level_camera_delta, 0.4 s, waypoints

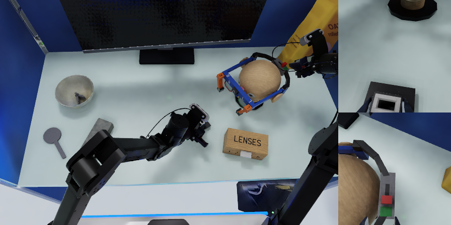R 422 658 529, -42 71 57, 85 8 52, 26. L 117 831 393, 65 48 58, 67 -1 -74, 30. Camera 864, 0 89 46, 100 0 0

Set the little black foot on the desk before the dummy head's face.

R500500500500500500501 L500507497499502501512
